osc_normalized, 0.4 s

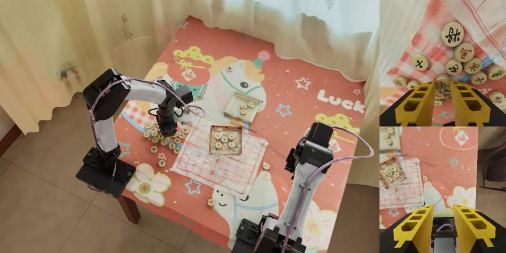R 190 -312 226, 33 0 -94, -1 -100 0, 34. L 227 189 26, -1 4 -100, -71 -70 -2, 25. Camera -367 -210 1223, 46 23 -85, 44 -90 0

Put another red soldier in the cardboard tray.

[0.000, 0.000, 0.000, 0.000, 0.000, 0.000, 0.27, 0.351, -0.232, 0.264, -0.092, -0.276, 0.309, 0.64]
